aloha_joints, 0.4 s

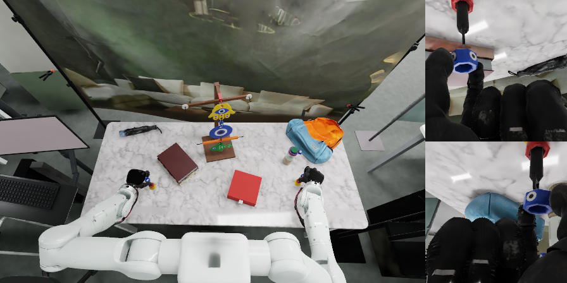R joints -113 -46 102 -99 -50 21 12, 424 -496 112, 28 28 -92, -71 71 0, 27, tips -24 -147 181, -18 -174 176, -14 -128 91, -2 -131 77, 6 -133 70. L joints 105 5 -54 -107 14 12 32, 388 380 123, 11 -42 -90, 97 24 1, 25, tips -32 147 195, -16 169 191, -29 126 96, -17 127 82, -2 122 75. Camera -26 -5 1291, 49 2 -87, 1 -100 -1
[1.836, 0.081, -0.935, -1.859, 0.246, 0.206, 0.559, 0.26, -0.032, 0.147, 0.195, -0.016, 0.169, 0.191, -0.029, 0.126, 0.096, -0.017, 0.127, 0.082, -0.002, 0.122, 0.075, -1.970, -0.807, 1.782, -1.721, -0.879, 0.367, 0.215, 0.28, -0.024, -0.147, 0.181, -0.018, -0.174, 0.176, -0.014, -0.128, 0.091, -0.002, -0.131, 0.077, 0.006, -0.133, 0.070]

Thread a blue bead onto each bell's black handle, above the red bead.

[1.835, -0.006, -0.935, -1.789, 0.293, 0.160, 0.566, 0.16, -0.032, 0.147, 0.195, -0.016, 0.169, 0.192, -0.029, 0.126, 0.096, -0.017, 0.127, 0.082, -0.002, 0.122, 0.075, -1.932, -0.839, 1.728, -1.635, -0.894, 0.345, 0.149, 0.19, -0.024, -0.147, 0.181, -0.019, -0.174, 0.176, -0.014, -0.128, 0.091, -0.002, -0.131, 0.077, 0.006, -0.133, 0.070]
